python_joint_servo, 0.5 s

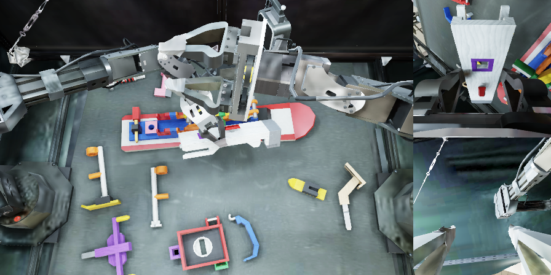R joints -14 -9 3 46 4 55, 101 59 482, 17 98 2, -16 5 -99, 60. L joints 32 16 3 -43 62 21, 131 4 157, -40 -52 -76, 75 29 -59, 51. Camera -127 -7 849, 35 5 -94, 3 -100 -4
right.servo_j([-0.244, -0.150, 0.053, 0.801, 0.074, 0.954])
right.gripper.move(0.060)
left.servo_j([0.554, 0.272, 0.061, -0.755, 1.076, 0.369])
left.gripper.move(0.051)

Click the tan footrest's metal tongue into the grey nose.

right.servo_j([-0.325, -0.178, 0.021, 0.666, 0.263, 1.044])
right.gripper.move(0.061)
left.servo_j([0.549, 0.258, 0.031, -0.685, 1.010, 0.409])
left.gripper.move(0.010)
